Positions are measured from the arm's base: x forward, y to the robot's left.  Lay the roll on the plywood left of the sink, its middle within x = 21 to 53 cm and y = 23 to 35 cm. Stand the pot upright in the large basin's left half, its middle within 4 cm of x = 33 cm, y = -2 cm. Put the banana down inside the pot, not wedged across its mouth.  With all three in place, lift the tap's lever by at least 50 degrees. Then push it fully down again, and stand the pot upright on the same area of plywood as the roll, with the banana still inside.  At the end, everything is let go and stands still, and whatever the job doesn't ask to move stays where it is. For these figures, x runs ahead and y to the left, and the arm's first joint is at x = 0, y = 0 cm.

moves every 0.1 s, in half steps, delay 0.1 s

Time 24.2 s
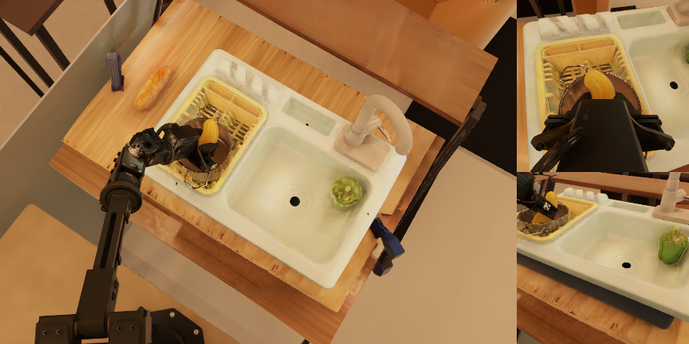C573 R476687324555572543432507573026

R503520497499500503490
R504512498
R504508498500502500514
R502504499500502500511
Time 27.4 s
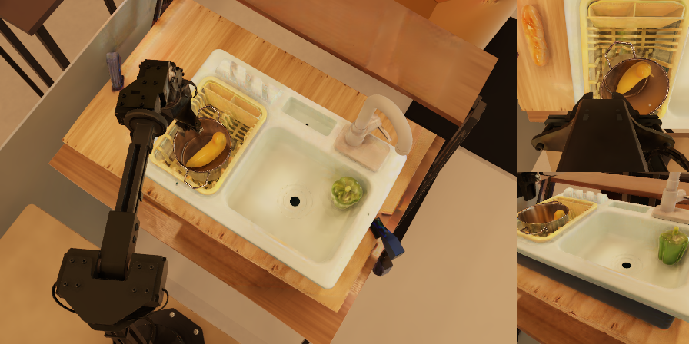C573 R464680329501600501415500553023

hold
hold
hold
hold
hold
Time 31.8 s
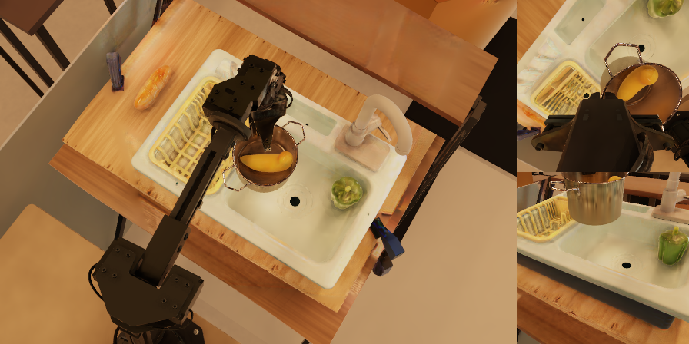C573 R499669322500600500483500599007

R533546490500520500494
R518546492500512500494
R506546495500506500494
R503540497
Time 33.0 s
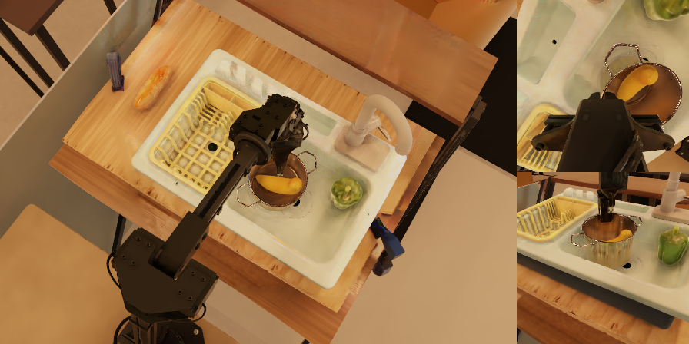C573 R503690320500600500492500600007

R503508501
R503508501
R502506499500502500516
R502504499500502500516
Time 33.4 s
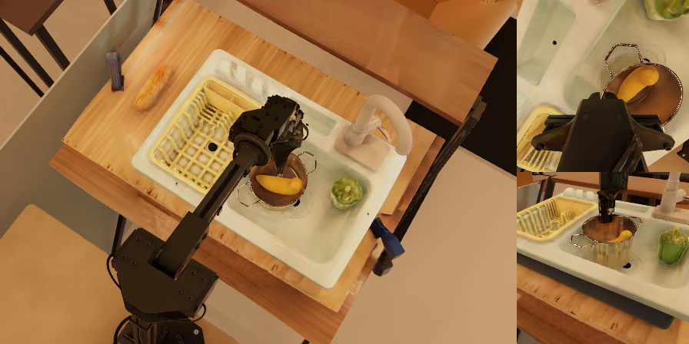C573 R503691321501600501492499600009

R501502497498502501512
R503494501
R503492501
R503494501
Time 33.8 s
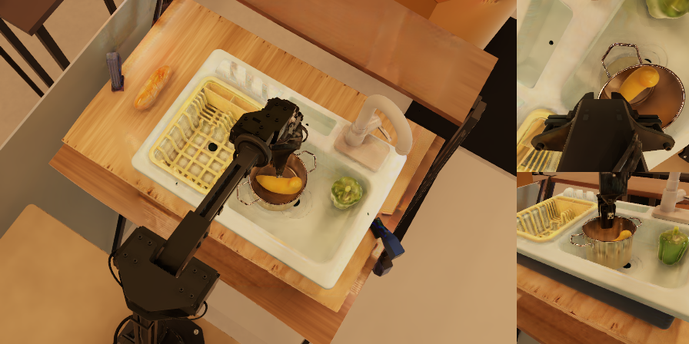C573 R503692320500600500493500600021

R503496501
hold
hold
R503496501
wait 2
R500468500
R500436500
R524440494513494501514
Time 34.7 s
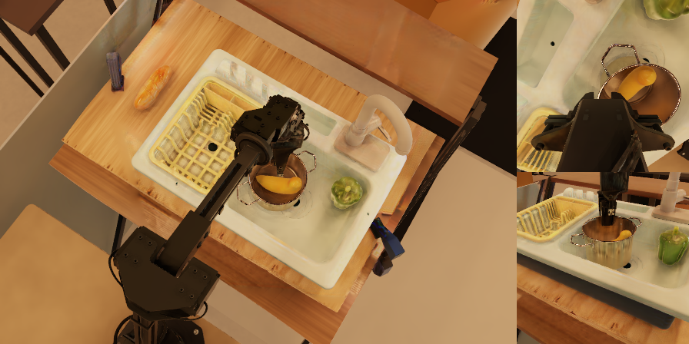C573 R504688320499600498493502600021

R544458487528490503514
R565480473534490507509
R575490467536490506500
R548498474520496504500
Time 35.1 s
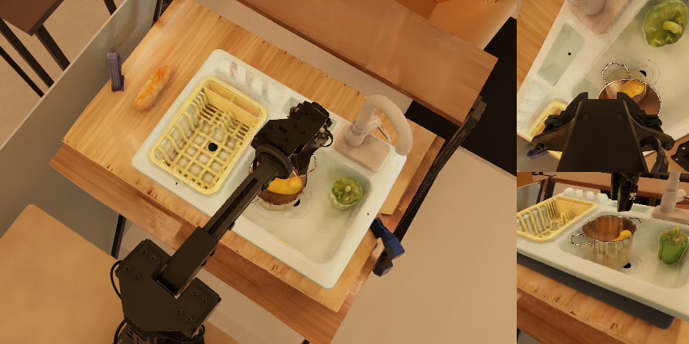C573 R513682318494598520485480597036

R548500474520498506500
R555498476532488508500
R543502479521494504500
R555502471521498504500
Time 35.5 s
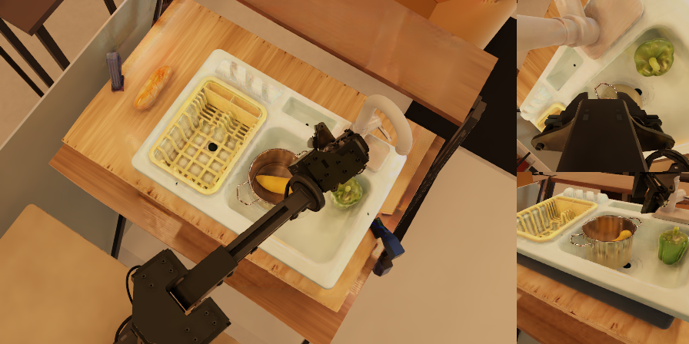C573 R523680313490593535483464592036

R559502476529488507500
R544504480520494506500
R552506470520498506500
R557500475530488508500
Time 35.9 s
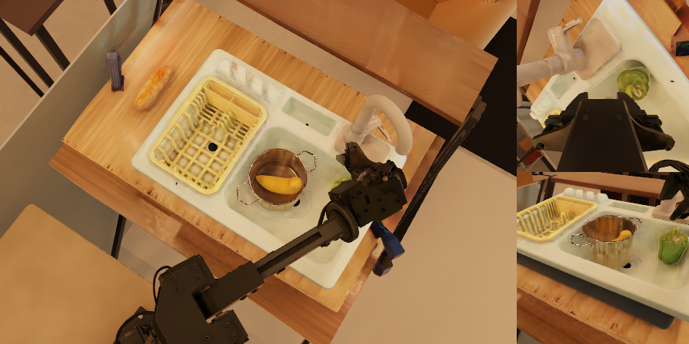C573 R531680310485586548478450584036

R542502481520492506500
R553508476520496506500
R558502483532488508500
R563504509532490508500
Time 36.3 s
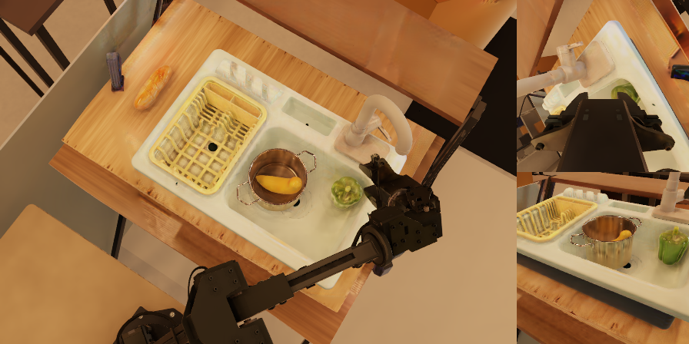C573 R541679308476573564473432568036

R564510526526498510500
R547510536519496509500
R521512541511496506500
R503512545507498506500
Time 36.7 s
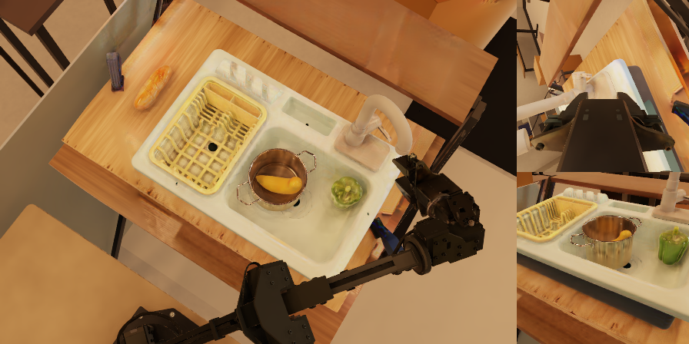C573 R552679311473562574476422557036

R492506545505496502500
R489504544504494500500
R490504537505496502500
R492504530
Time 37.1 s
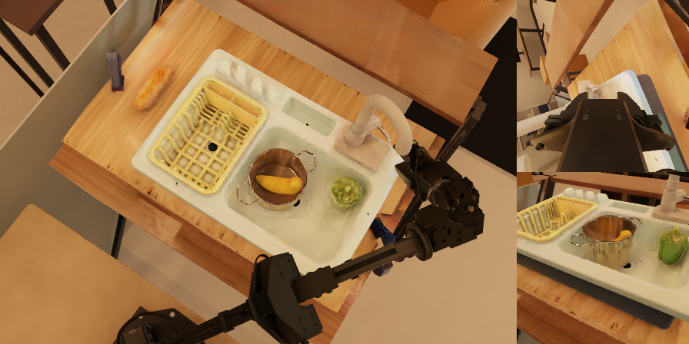C573 R552680318471559575476419554036

R494504525
R495502524
R494502527503498501500
R493504527
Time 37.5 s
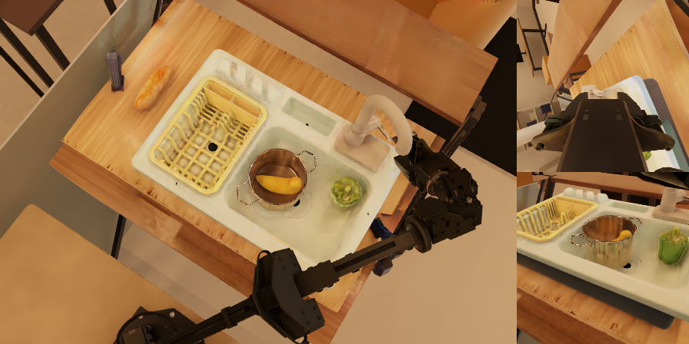C573 R552680320471558576477419554036

R492506521
R494502516
R494502511
R495500509
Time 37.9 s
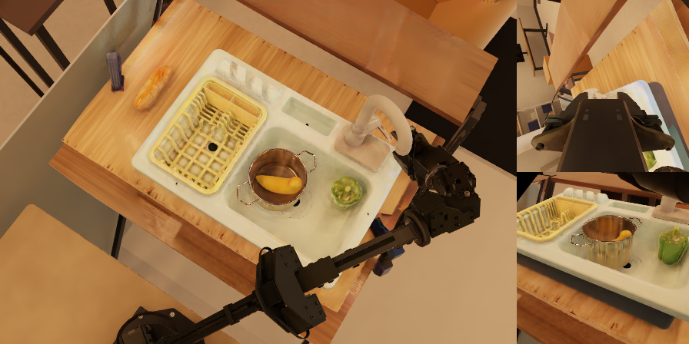C573 R552680322471558576477419554036

R494502507
R493502510
R494500507
R497502503
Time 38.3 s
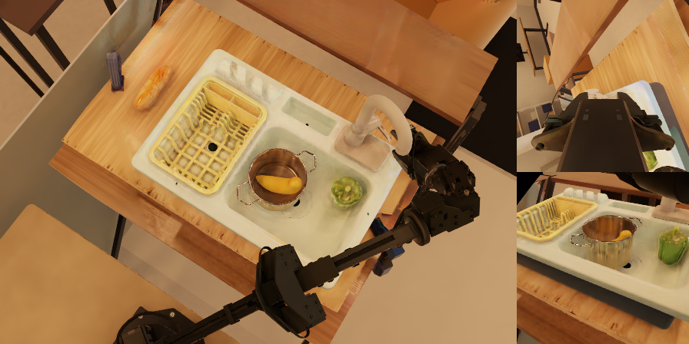C573 R551680323470558576477419553036

hold
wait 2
R490502513502500499500
R485506524
R477504528503498501500
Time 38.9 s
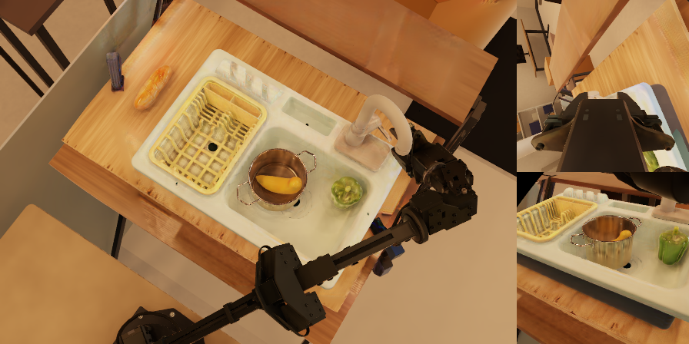C573 R551682325470557576479418554036

R478500525504496500500
R491482509507498501500
R502468495509500500500
R503462492512500501492
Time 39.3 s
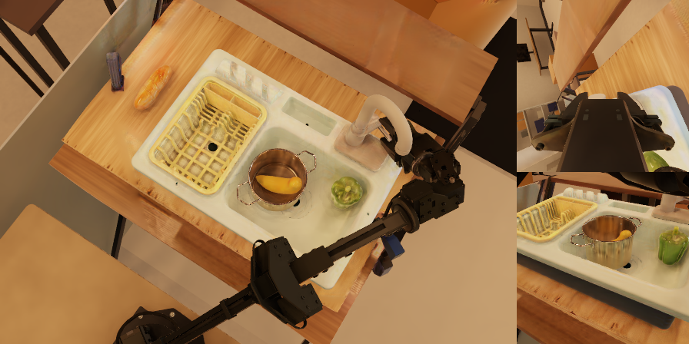C573 R548682329468554578480416550036

R502460495514500502492
R496464502515500504491
R494472507514500502495
R493478508512500501495
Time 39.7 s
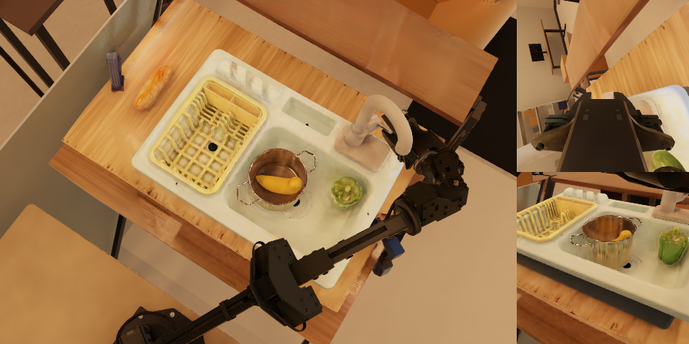C573 R547676330467545583484411542025

R493482508509500500500
R493484508506500499500
R493484508506498499500
R494486507
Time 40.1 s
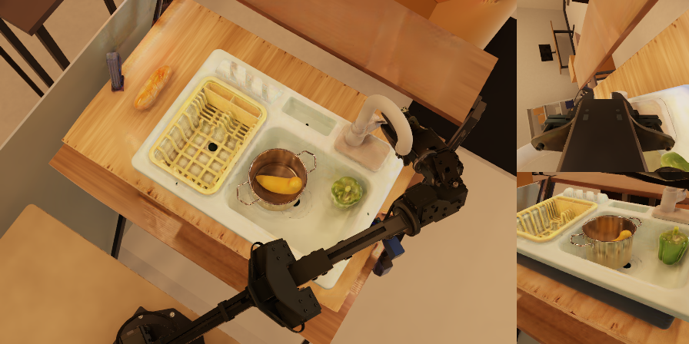C573 R547675330467541585486409539022

R494492505
R493494503
R495492502
R494492505
R494492505
R495492502
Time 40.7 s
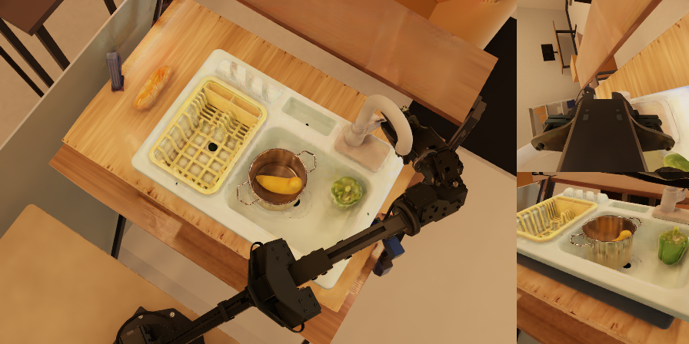C573 R546674331466540585485409538022

R496494502
hold
hold
hold
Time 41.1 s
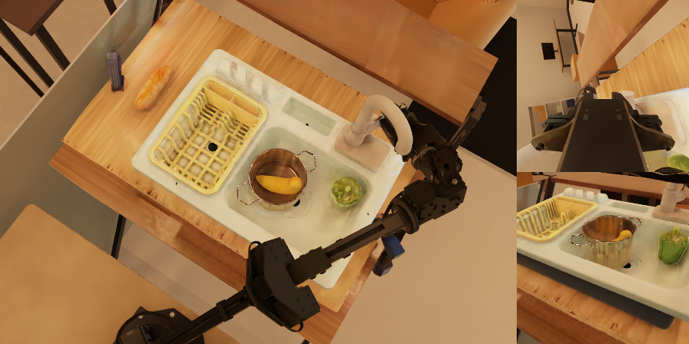C573 R546673331466540585484408537022

hold
R500516496493500499500
R499528494489500496500
R510534483484502494500
R521534469478502495500
R518524472483502497500
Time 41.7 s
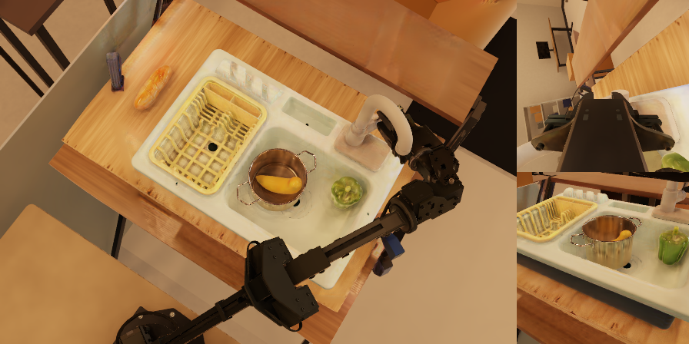C573 R546676330467547582480412542022

R518528477482502495500
R522536471477502493500
R519534474481504497500
R515536480482504499500
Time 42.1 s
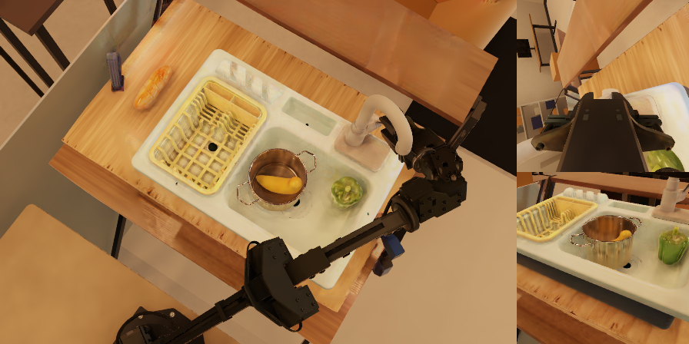C573 R547678328469555577475417549022

R512538484480502496500
R511534486482502495500
R510528489488502499500
R510526489494504501500
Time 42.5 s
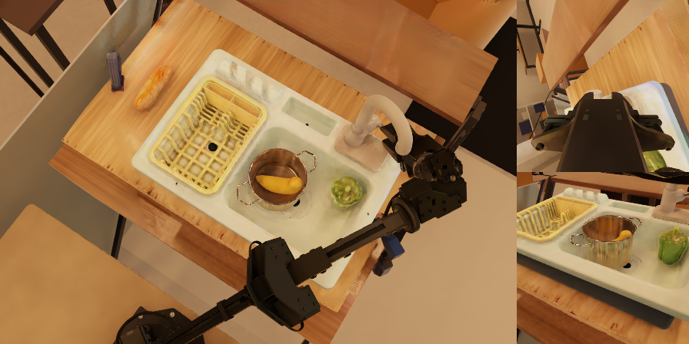C573 R548682326471562573473422556022

R513526485496506502500
R511528484495504502500
R511524486495504502500
R510520489
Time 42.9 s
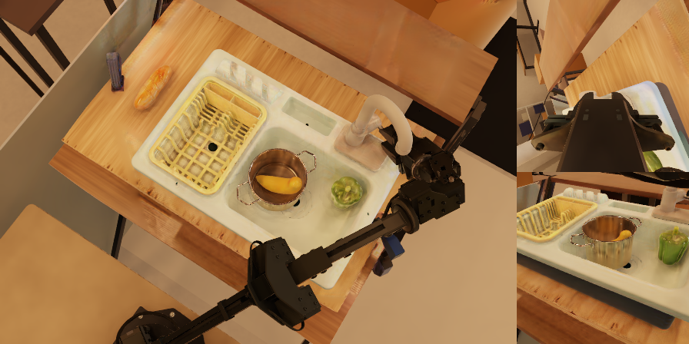C573 R548684326471562572474422557022

R510518489
R510518489
R510518489
R510518489
R510520489
R509518490
R509514490
R507514490
R506512493
R506510493
R506508493
R504510494
R507500490498502501507
R510488487500502500507
R519480465
R530472445
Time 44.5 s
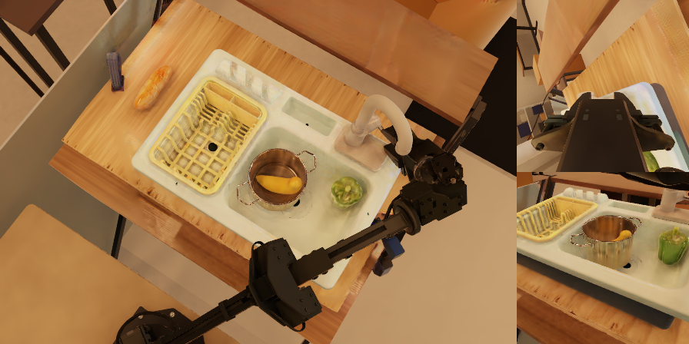C573 R550684323472564572474423558028

R507470433495500498500
R481472432488502492500
R458462444487498490500
R441458471483500486494
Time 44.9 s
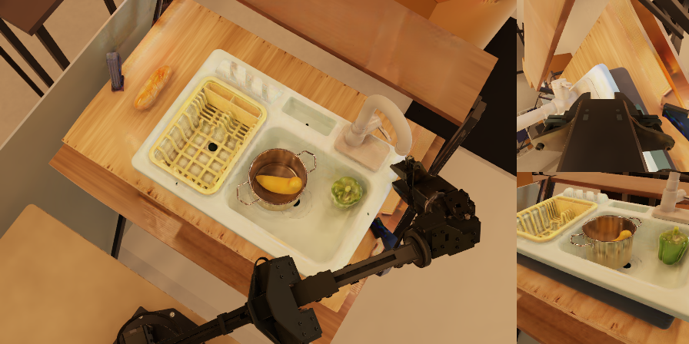C573 R550686308472571565477430567029

R428464491477504484494
R441464505486502489500
R435464531486500489500
R428474539477506488500
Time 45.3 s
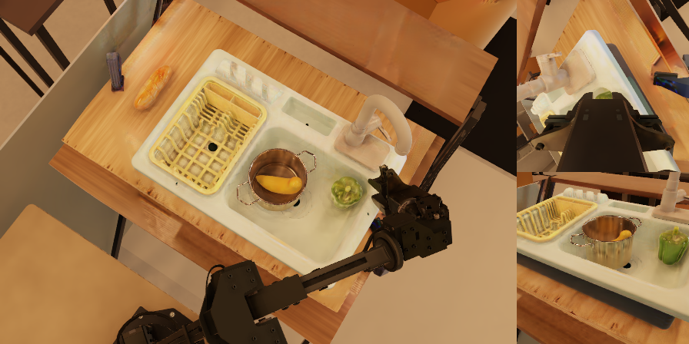C573 R541685304481583553476444579023

R434474538485500491500
R431470542487498490500
R428476539478506490500
R439476534485502491500
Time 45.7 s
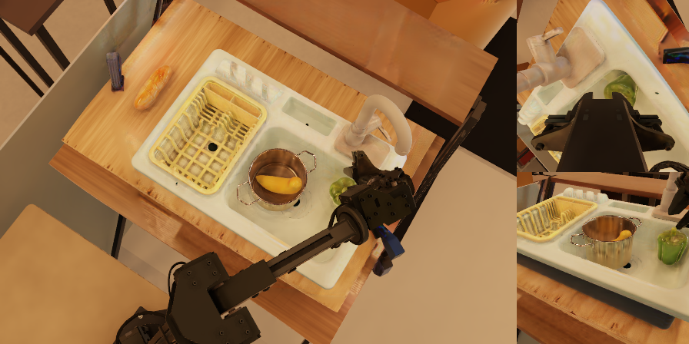C573 R531685308487592537481461590023

R429474543487498490500
R425478538480506489500
R437476535488502492500
R433474541489498494500
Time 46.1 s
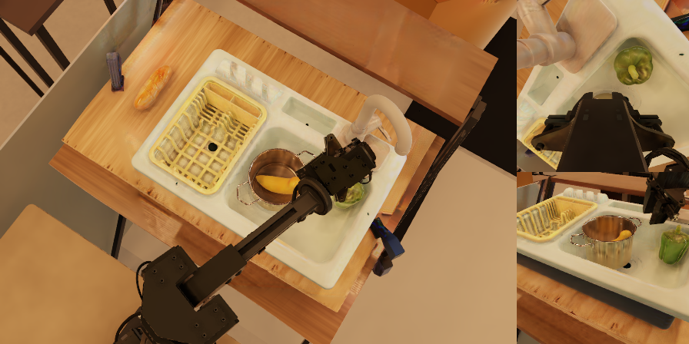C573 R520685314493597524482475595023

R436476533484504494500
R435476531486502493500
R451476527496496495500
R457478521497496497500
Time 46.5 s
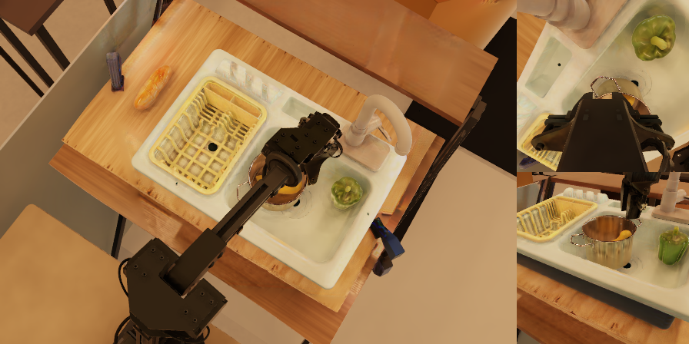C573 R512685318497599512486488598023

R462480519495502498500
R461480522495500498500
R461484520495498498500
R466484517
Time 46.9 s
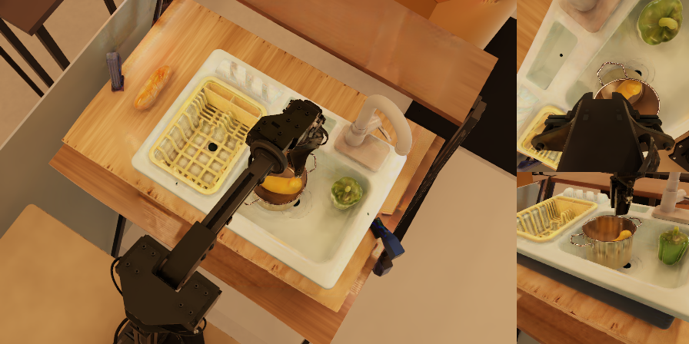C573 R508684319500600505489495599023

R470486516497498499500
R470486516497500499500
R470488516498500501500
R472486515498498501500
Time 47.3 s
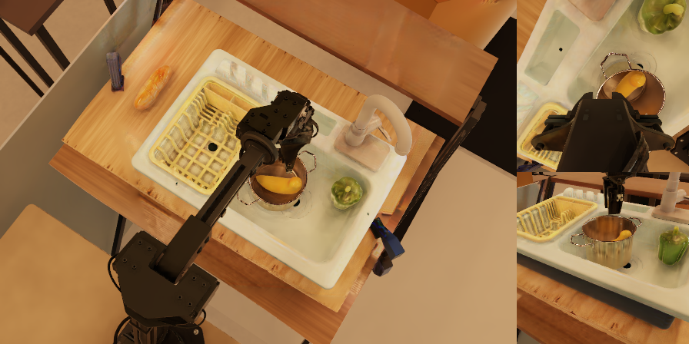C573 R506685320500600500491500600023

R479484512
R483484510
R484484507
R484482507
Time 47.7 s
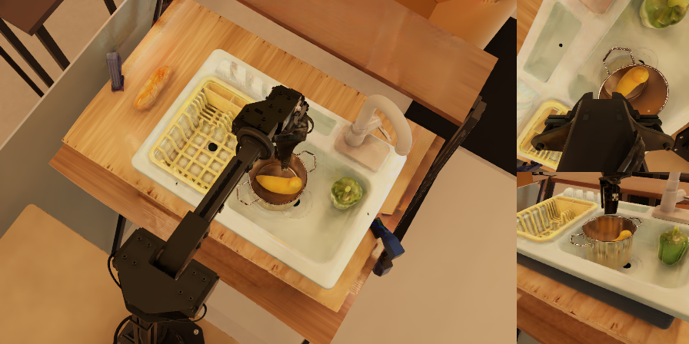C573 R505685321500600499490501600023

R484484509
R484484507
R488486508
R494490505
R496492502
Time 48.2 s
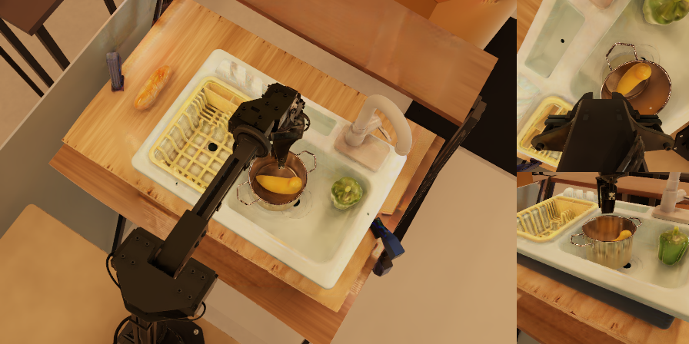C573 R503684322500600499489501599023

R496494502
hold
hold
hold
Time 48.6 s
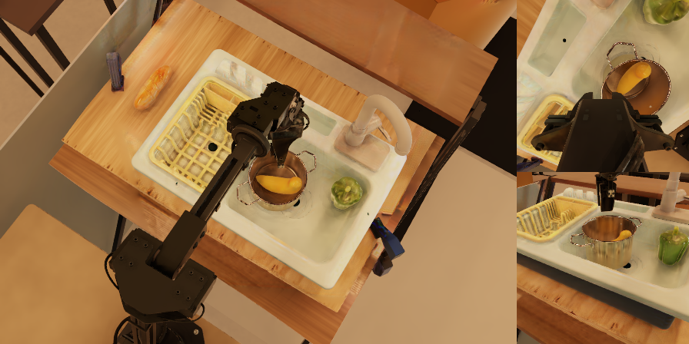C573 R503684322501600499489501599023

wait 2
R499516498
R497528497
R498532495
R498526495
R498524496
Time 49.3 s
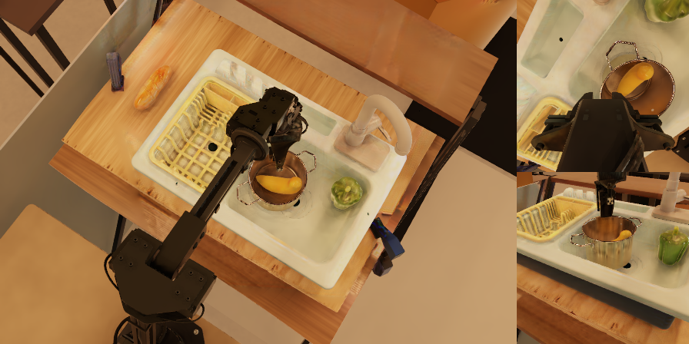C573 R503687321501600499489501599023

R499524498
R500522500
R499522498
R499524498
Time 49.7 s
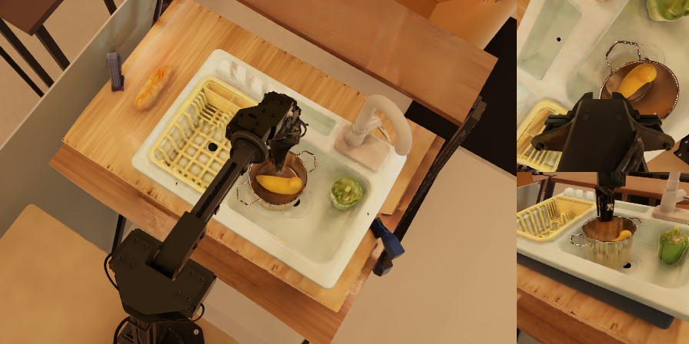C573 R503689321501600500489500599023

R499524498
R499518498500500500476
R499514498500500500476
R499508498498500501489
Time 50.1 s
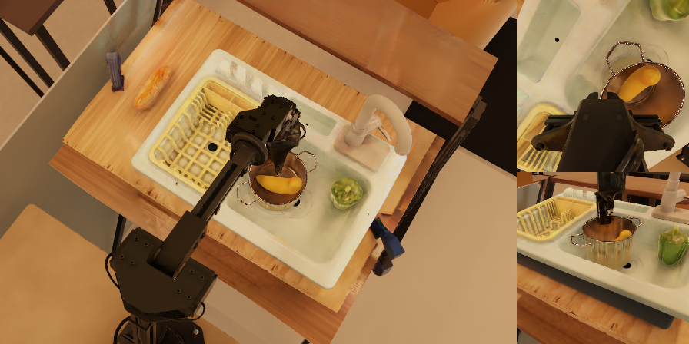C573 R503691321502600501489499599007

R498508496498500501493
R498508496498500501493
R499510498498500501493
R497508499
R499508498
R499508498
R498504501
R498504501
R499504498
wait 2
R500470500
R500440500
R501400502
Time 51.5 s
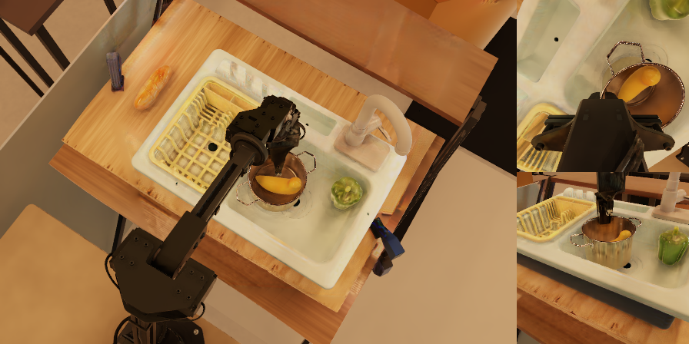C573 R502690320500600497489503599007

R505372506505500498494
R487364515509506496494
R465374520509512496494
R442420526507512497494
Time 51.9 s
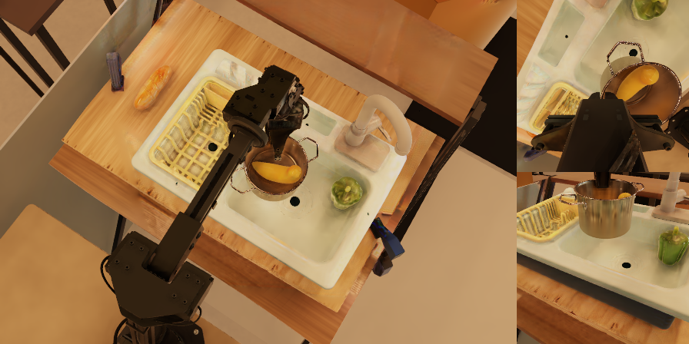C573 R500669322499600497495503600007

R430456529507512497494
R424472525505512498494
R447474515505506498494
R447476515504506498494
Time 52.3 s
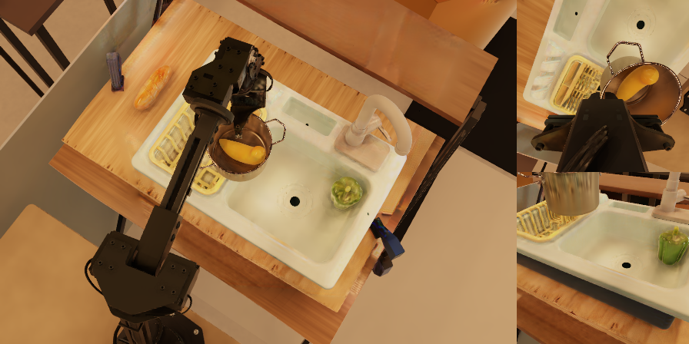C573 R487665328500600499503501600007

R440478518504514498494
R427480522504514498494
R445480518504506498494
R446482517504506498494
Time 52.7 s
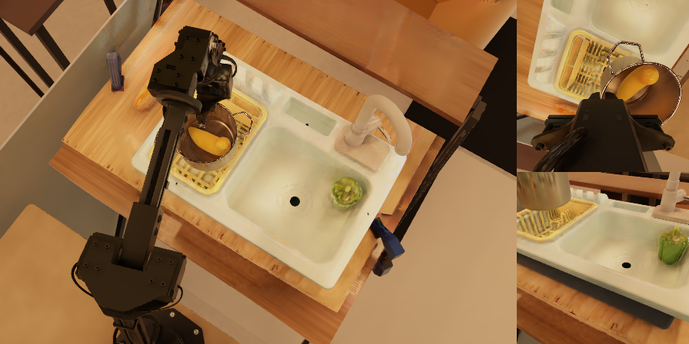C573 R475664331500600500514500599007

R441482520504514500494
R430482525504514500494
R446484517504506500494
R446484517502508499494
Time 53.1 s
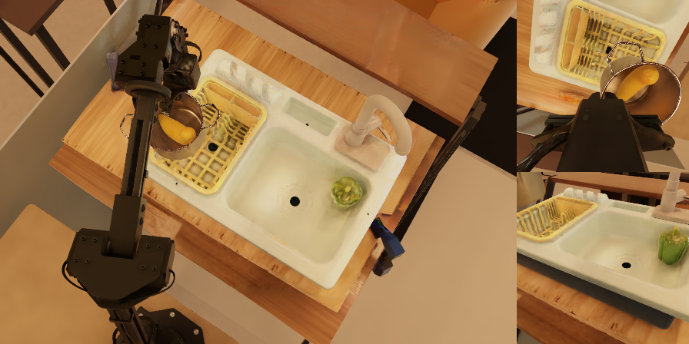C573 R464664335500600500524500597007

R440482522504514498494
R428482526504514500494
R446486516503506501494
R450486516503508501494
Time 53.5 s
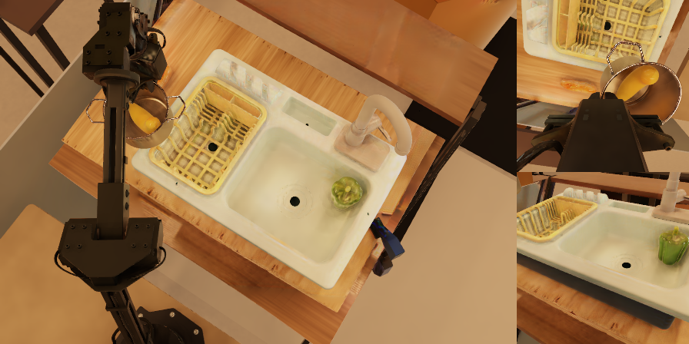C573 R452664339500600500533500594007

R441484520504514500494
R430486525504514500494
R446486516503506501494
R456508513503504501494
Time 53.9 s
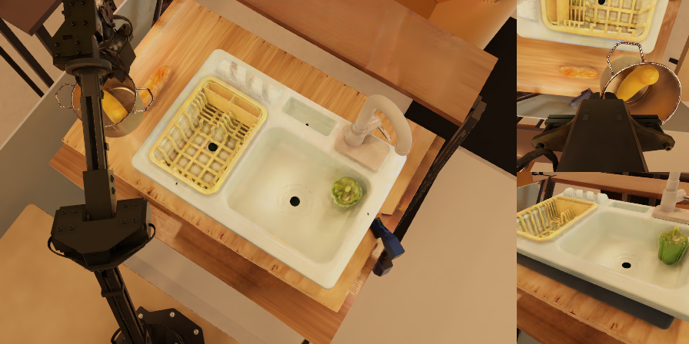C573 R441664344500600500542500591007

R460530513503510501494
R458536514503510501494
R470548507
R487558501
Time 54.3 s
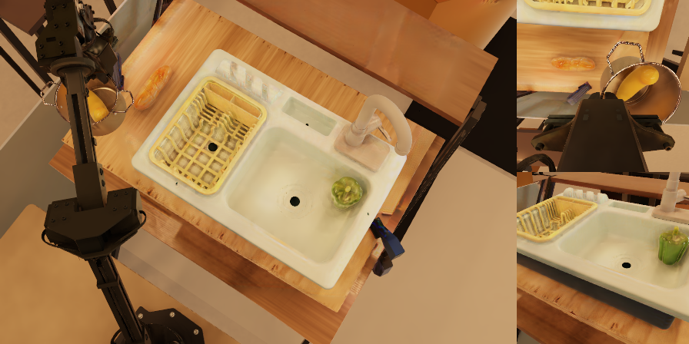C573 R435672346500600500548500587007

R501560497
R505530498
R506522499
R508526503504502500494
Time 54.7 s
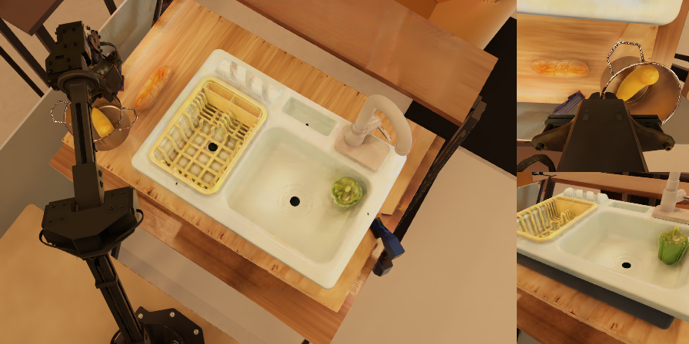C573 R434686346500600499548501588007

R510530502
R508522503
R506518504
R506506504
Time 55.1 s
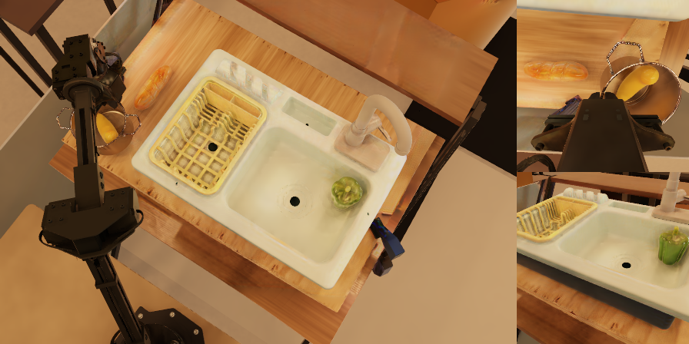C573 R434692345500600499548500588007

R506502504
R506502504
R507502506
R506502504503504501494
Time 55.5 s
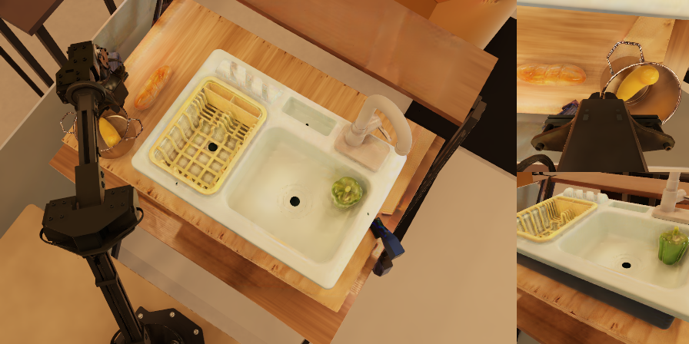C573 R434696345500600499547501588007

R507502506
R505506506
R505506506
R507504506
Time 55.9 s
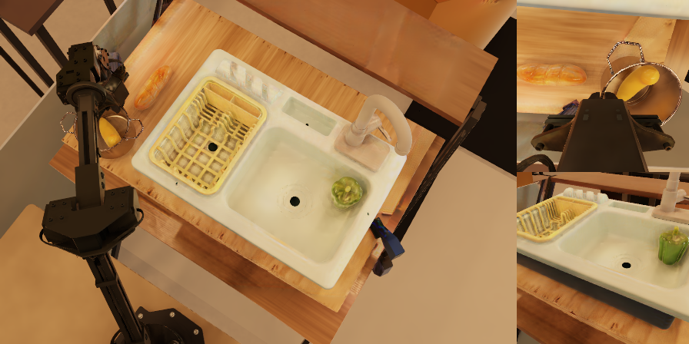C573 R434696345500600500548500588007

R504502505
R504502505
R506502504
R504502505
R504502505
R504502505
R504502505
R506502504
R507500506
R504502505
R504502505500502500520
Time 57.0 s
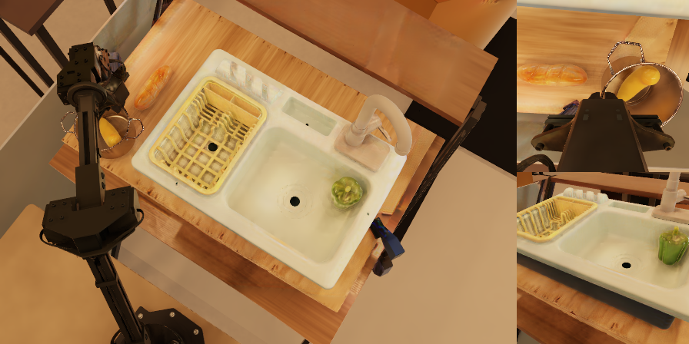C573 R434696345500600500548500588007

R504502505500502500520
R504500500500500500515
R503488503
R505490502
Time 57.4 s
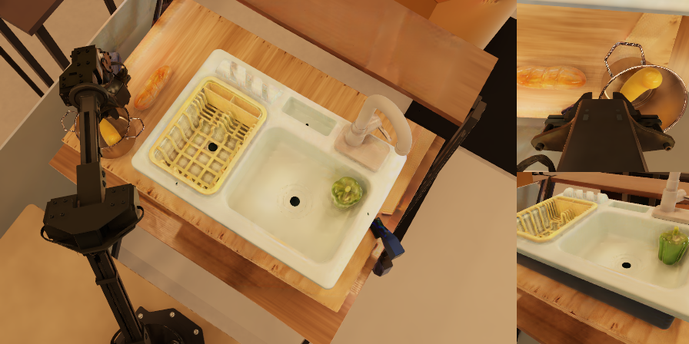C573 R434699345500600499548500588025

R503494501
R502492504
R498466501
R496438500
R491410491504498500530
